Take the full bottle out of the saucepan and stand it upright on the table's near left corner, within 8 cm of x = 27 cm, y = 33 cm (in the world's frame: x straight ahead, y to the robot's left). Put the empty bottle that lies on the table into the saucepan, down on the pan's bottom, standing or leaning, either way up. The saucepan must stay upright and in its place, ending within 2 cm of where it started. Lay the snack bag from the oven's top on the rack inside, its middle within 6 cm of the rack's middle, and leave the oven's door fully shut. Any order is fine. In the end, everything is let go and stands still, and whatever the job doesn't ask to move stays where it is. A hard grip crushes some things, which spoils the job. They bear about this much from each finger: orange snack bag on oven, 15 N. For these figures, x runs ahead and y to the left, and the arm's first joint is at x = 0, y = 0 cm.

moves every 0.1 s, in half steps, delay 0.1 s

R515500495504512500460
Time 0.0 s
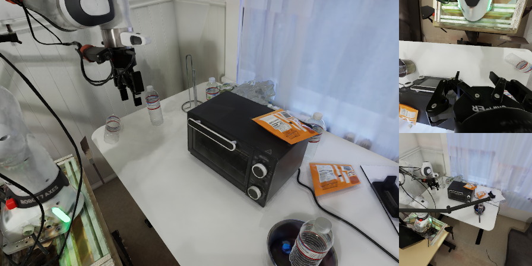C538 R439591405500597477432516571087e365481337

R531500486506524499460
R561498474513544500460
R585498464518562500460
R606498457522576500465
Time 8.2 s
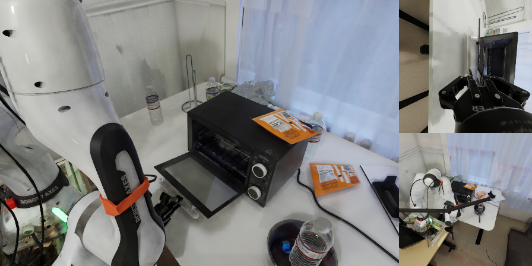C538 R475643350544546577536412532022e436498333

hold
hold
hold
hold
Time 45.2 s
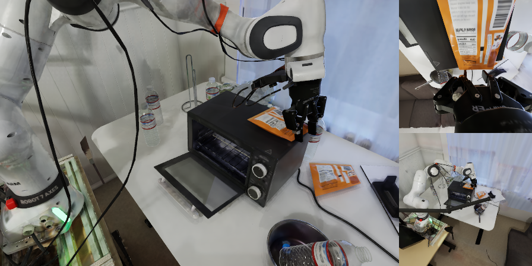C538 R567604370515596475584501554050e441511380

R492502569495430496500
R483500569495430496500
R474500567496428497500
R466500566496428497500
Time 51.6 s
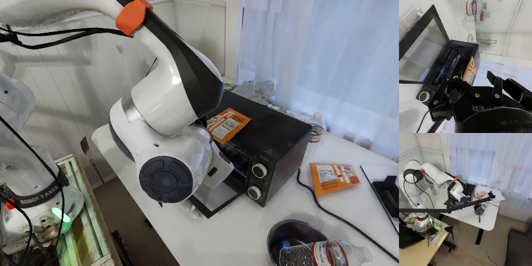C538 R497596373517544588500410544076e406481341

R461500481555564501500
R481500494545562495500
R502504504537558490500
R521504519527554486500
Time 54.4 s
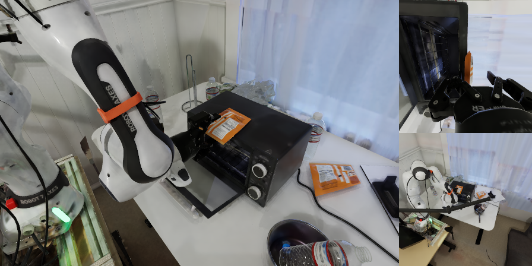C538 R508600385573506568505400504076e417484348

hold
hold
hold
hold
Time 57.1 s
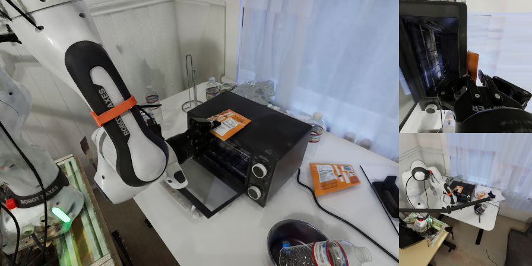C538 R507600383575505566504400503029e416484347

R490500503497496499533
R491504505497496499524
R491504505498496501514
R493504504500496500506
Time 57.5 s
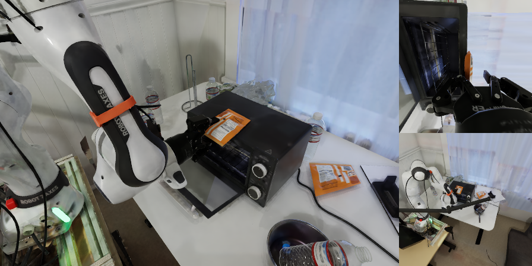C538 R507600383575505566504400503061e416484347

R501502511
R511502517
R511504517
R511504517
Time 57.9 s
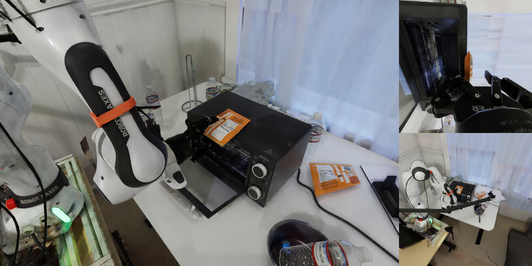C538 R506600384574505567504400503064e417484347

R510504515
R509504513
R508504512
R507504510
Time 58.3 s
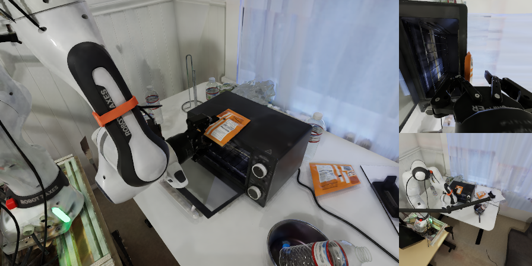C538 R507600384574505567504400503064e417484348

R504504507
R503504505
hold
hold
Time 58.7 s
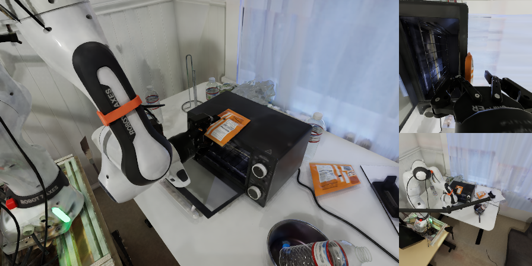C538 R508601385573505568504400503064e418485348

hold
hold
hold
R499500498498500501464
R499500498498500501464
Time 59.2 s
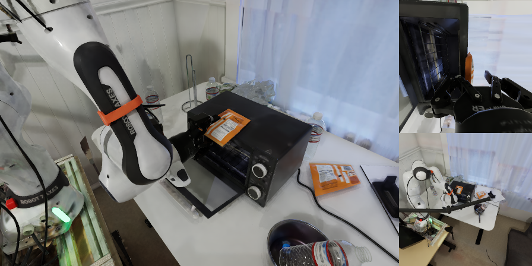C538 R508601386573505568504400503063e418485348

R499500498498500501467
R499498498498500501477
R500496500500500500487
R500494500
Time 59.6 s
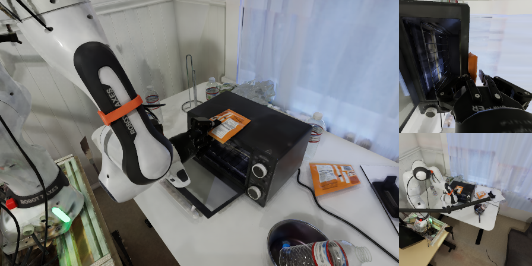C538 R508601386573506568504400504030e418485348

R500494500
R499494498
R499494498
R499496498
R497496499
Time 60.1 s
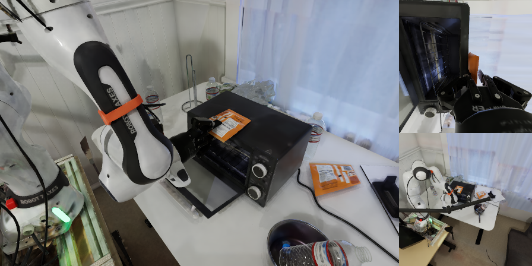C538 R508601386573506568504400504028e418485348

hold
hold
R497488499
R498476501
R502462504
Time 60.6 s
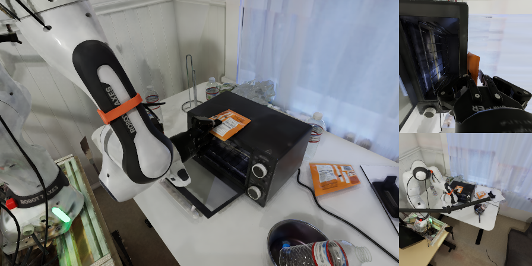C538 R508600385574506568504400504028e417484348

R502450508
R504442512
R503438514
R499454512
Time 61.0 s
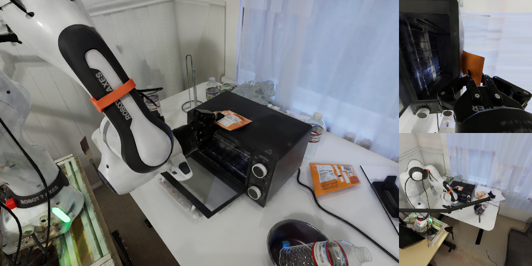C538 R510595386574506567504400504028e412482347

R494472510
R490490507
R489502505
R492506506
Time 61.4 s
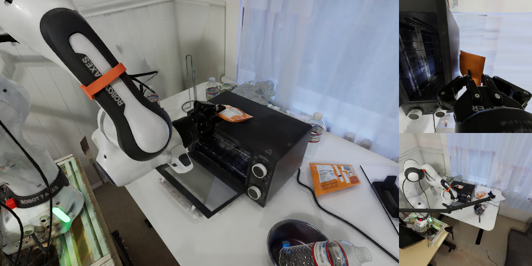C538 R511589386574505567504400503028e405480345

R494506505
R494504505
R497502504
hold
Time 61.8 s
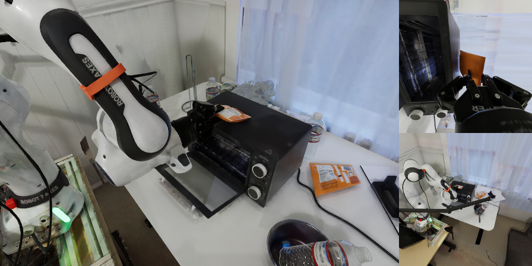C538 R510589387574505568505400503028e405480345

hold
hold
hold
hold
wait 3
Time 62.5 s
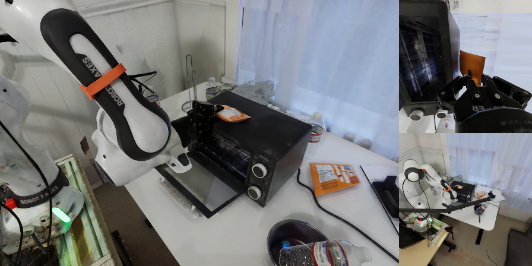C538 R510589387574506568505400503028e405480345

hold
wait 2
R484490486500496500500
R468480472500492500500
R450472451500490500500
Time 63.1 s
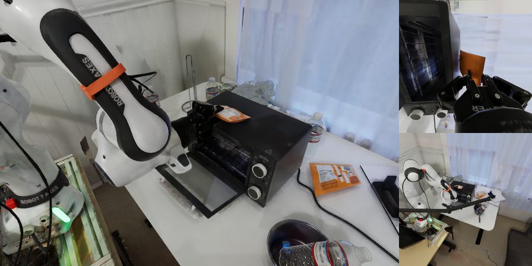C538 R509590387573506569504400504028e404480345

R438466435504490503500
R429470422505488504500
R426476416504486507500
R426482416504486507500
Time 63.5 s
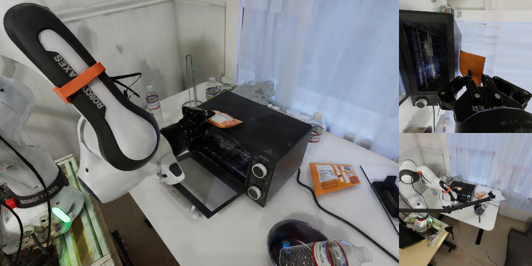C538 R502588377567509573505400507028e398479341

R429484417504486507500
R436502432505486509500
R443522441506488508500
R462552470506490508500
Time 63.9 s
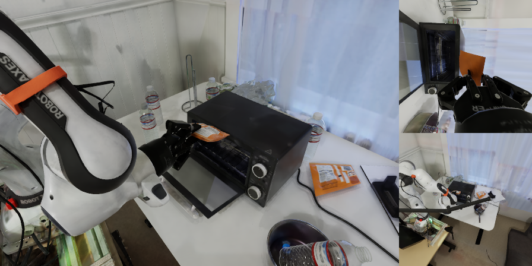C538 R492589364562513577508401511028e392479337

R479578490506494508500
R494602505505494506500
R502616508503496505500
R518614513
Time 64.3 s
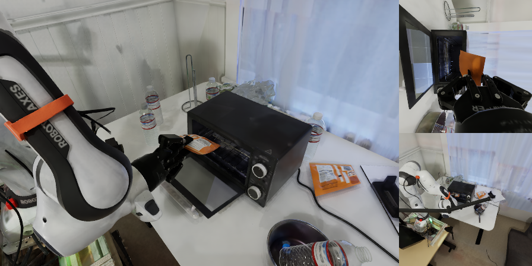C538 R487597362559515579510401510028e401481336

R530608523501502502500
R542586544501504502500
R551566557500506500500
R555546564500508500500
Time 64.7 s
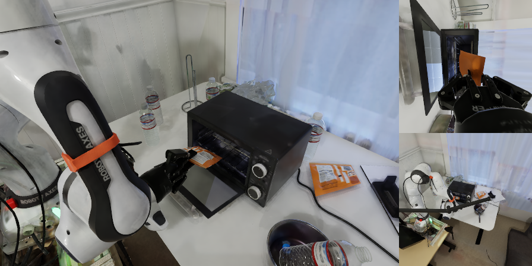C538 R489611365561516578512401511028e420486338

R554532567501510497500
R552526563499512498500
R549524560497512499500
R548526559496512500500
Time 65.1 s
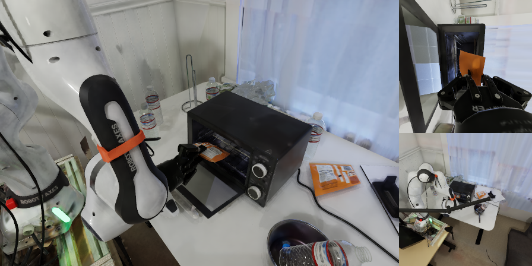C538 R496615375564515575512401510028e427490343

R547528557495512503500
R545530553493512504500
R541532549493512504500
R538534544491512505500
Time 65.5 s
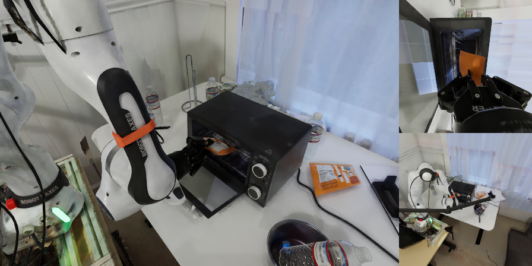C538 R502617383568516571513401510028e428490348

R536536540491512505500
R532542531488508508500
R527546522486506512500
R523542515485504514517
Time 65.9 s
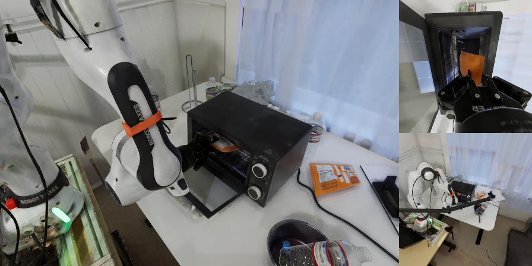C538 R506620389571520568515402513028e429491352

R522536511487504514517
R522530511488504515515
R521526514488504517505
R517518512491504513500
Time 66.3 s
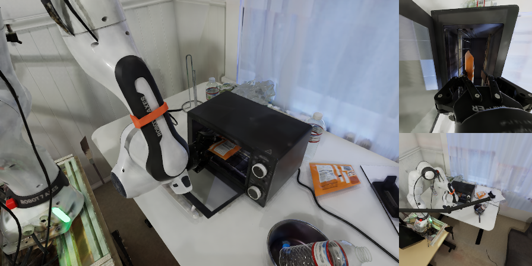C538 R508625391570529566520404520046e429491354

R512510510496504509500
R499506498497504508500
R488506486496504509500
R479510477493504513500
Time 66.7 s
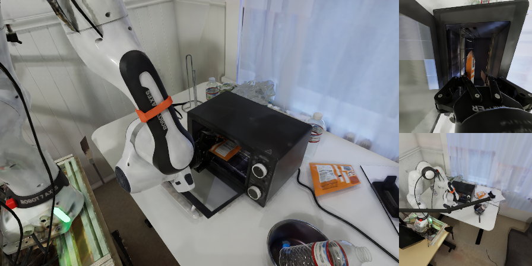C538 R509627391569533565524406523046e429491355

R470514472491504513500
R460518466488504517500
R451522462488502520500
R440516452488502517500
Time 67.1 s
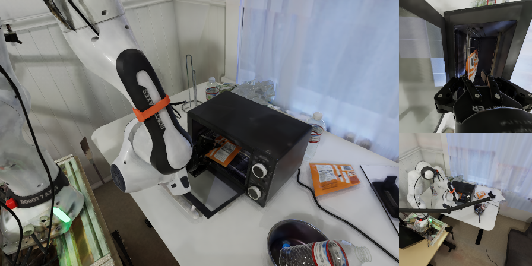C538 R506630388568539562528408527046e428491355

R431508443491502513500
R424502435495502512500
R420498431496502509500
R440494448496502506500
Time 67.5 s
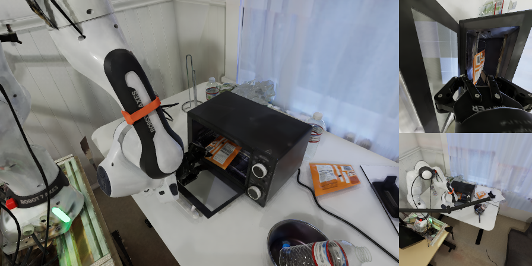C538 R497633380564548560535412533046e425488352

R461490468
R480490488
R489492496
R492494497
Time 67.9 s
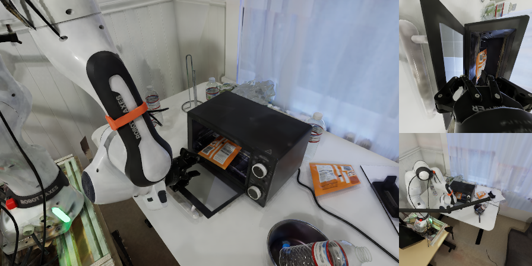C538 R492633375564549559537413533046e422487350

R491496496
R492496497
R495496498
R496498500
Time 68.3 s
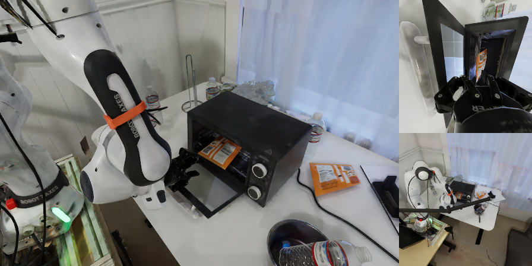C538 R491633375564550558537413534046e421486349

hold
hold
hold
hold
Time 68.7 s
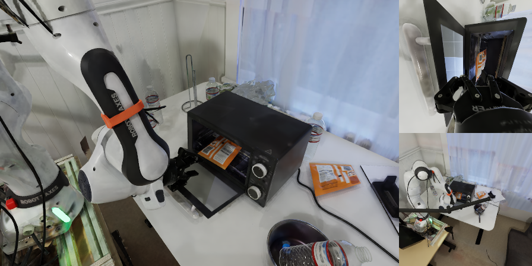C538 R491632375564550558537413534046e420486349

hold
hold
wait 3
R502502499501500502460
R502502499501500502460
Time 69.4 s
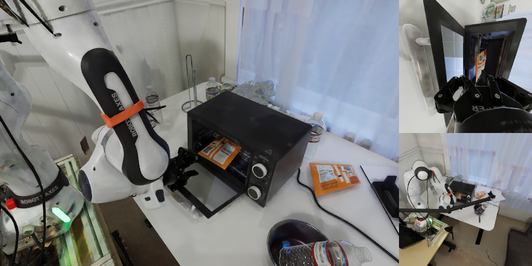C538 R490632375564550559537413534044e420486349

R502502499500500500460
R503500501500500500467
R503500501500500500477
R503500501500500500486
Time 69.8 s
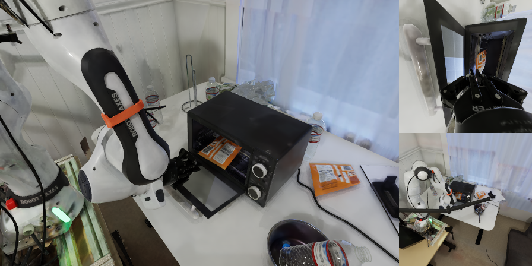C538 R490632375564550558537413534009e420486349

hold
hold
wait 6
R512512510496500506500
R522522520494500510500
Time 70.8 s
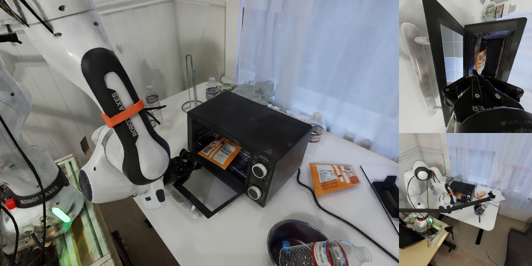C538 R491632375564550558537414534000e420486350

R538520535494500510500
R548516545496500506500
R551516548
R552516545
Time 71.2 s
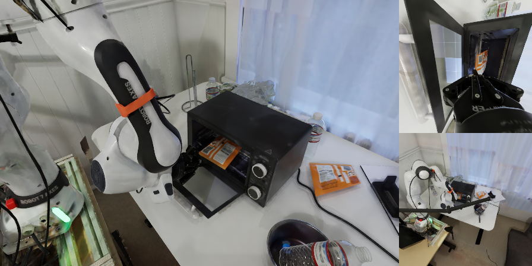C538 R495633379561554558539416537000e421486352

R547516539
R541516533
R537516528
R535514525
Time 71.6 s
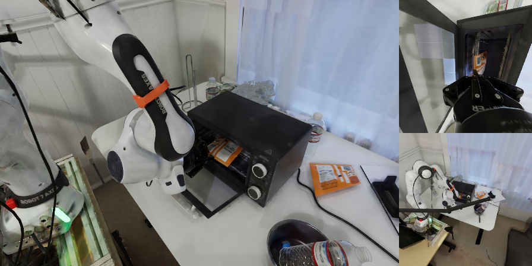C538 R502633385561554558539416537000e424488355

R524514517
R516514510
R508514503
R504512500
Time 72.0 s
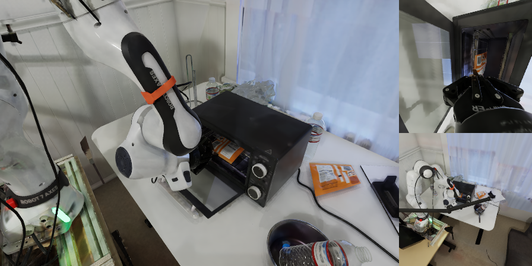C538 R505633388560554558539416537000e425489357

R504512498
R504512498
R502512499
R500512500
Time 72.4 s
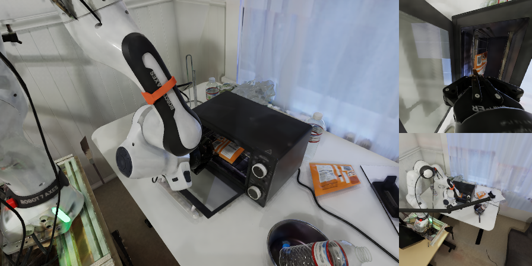C538 R505634388561554558540416536000e425489357

R499510498
R497510499
R496508497
R499504498
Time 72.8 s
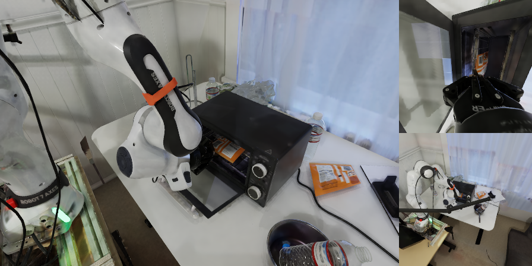C538 R505635388561555557541416536000e426490357

R504494500
R507488501
R504486500
R502488499
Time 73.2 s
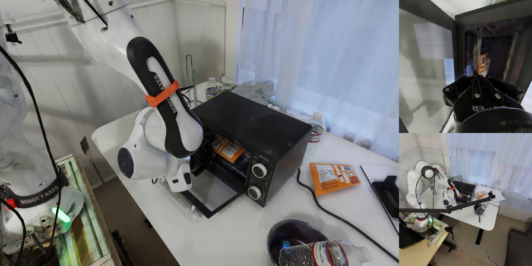C538 R505636388561556557542417537000e427491358

R500488500
R499490498
R478484480
R457480459
R438474435
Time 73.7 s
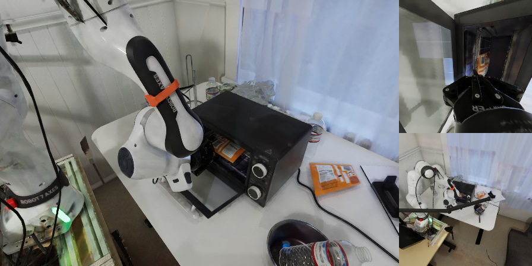C538 R505636387561555557541417537000e427490357

R428468420
R440460423507496496540
R457456432509494495540
R472454436513490495540
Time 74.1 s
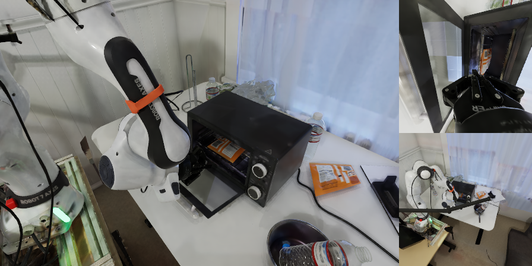C538 R498634376561557555542418538007e422487352

R482456438514490497540
R488456437517490498540
R492456435515490499540
R492458435516488501540
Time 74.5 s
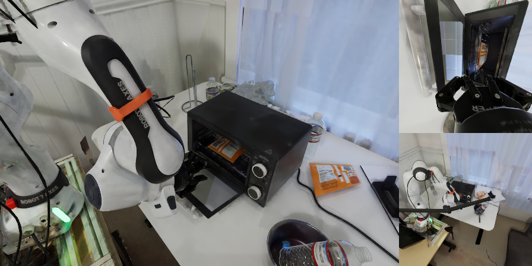C538 R497629365560553559538415538044e418485346

R494458436516488501539
R494464440516490501530
R493472443515492503521
R483486432515492503512
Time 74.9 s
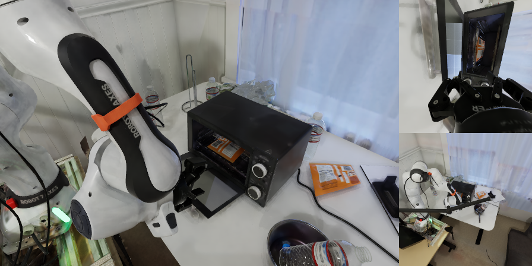C538 R497624355558551563535414536075e416484342

R476498418515490503500
R469530413513492504500
R464560411510494506500
R473590447508494507500
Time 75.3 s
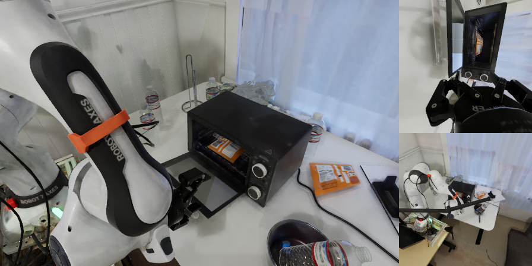C538 R495622341558547566533412534087e418486337

R483606480508492507500
R490586503508490507500
R498560510507492505500
R520540526506496504500
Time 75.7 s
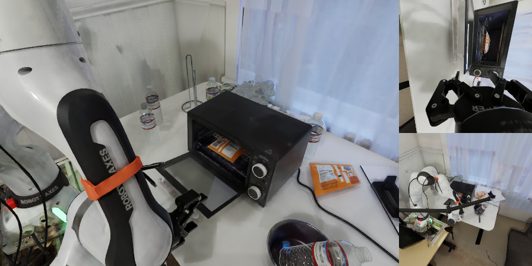C538 R492633336556548567535412534087e429492334

R541528540507498501500
R555524555507498501500
R559530564505496502500
R551498557505496504500
